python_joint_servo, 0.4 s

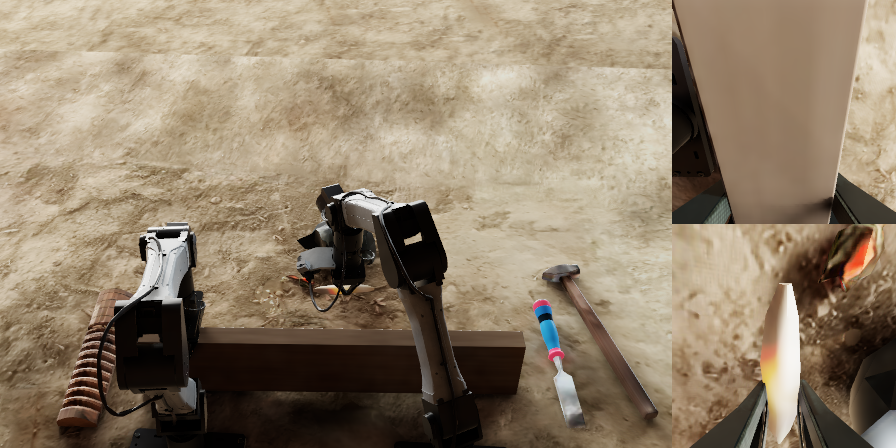R joints 27 127 99 -54 2 -72, 408 -26 24, 13 3 -99, 98 16 13, 24. L joints 7 63 50 -78 0 -85, 147 249 115, -2 1 -100, 100 4 -2, 40. Camera -841 -82 1266, 76 5 -65, 6 -100 0
right.servo_j([0.478, 2.224, 1.723, -0.937, 0.032, -1.263])
right.gripper.move(0.024)
left.servo_j([0.122, 1.096, 0.870, -1.358, -0.006, -1.491])
left.gripper.move(0.040)

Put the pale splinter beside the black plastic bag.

right.servo_j([0.475, 2.238, 1.703, -0.923, 0.044, -1.268])
right.gripper.move(0.018)
left.gripper.move(0.000)
